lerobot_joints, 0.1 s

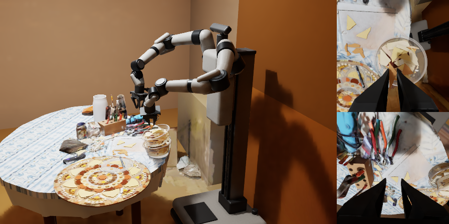R joints -69 53 -74 -95 -79 -62 -20, 404 -211 181, 8 4 -100, -39 92 1, 32. L joints -54 47 -60 -109 0 31 -73, 414 71 183, -17 -27 -95, -96 28 9, 16. Camera 922 1696 870, -33 -88 -34, -94 35 0
{"right_j1.pos": -69.3, "right_j2.pos": 53.2, "right_j3.pos": -74.1, "right_j4.pos": -94.6, "right_j5.pos": -79.0, "right_j6.pos": -62.4, "right_j7.pos": -19.9, "right_grip.pos": 36, "left_j1.pos": -53.7, "left_j2.pos": 46.8, "left_j3.pos": -60.4, "left_j4.pos": -109.3, "left_j5.pos": 0.2, "left_j6.pos": 30.6, "left_j7.pos": -73.2, "left_grip.pos": 18}

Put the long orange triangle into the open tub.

{"right_j1.pos": -69.3, "right_j2.pos": 53.2, "right_j3.pos": -74.1, "right_j4.pos": -94.6, "right_j5.pos": -79.0, "right_j6.pos": -62.4, "right_j7.pos": -19.9, "right_grip.pos": 37, "left_j1.pos": -53.3, "left_j2.pos": 50.0, "left_j3.pos": -62.1, "left_j4.pos": -111.2, "left_j5.pos": -1.4, "left_j6.pos": 25.1, "left_j7.pos": -73.2, "left_grip.pos": 13}
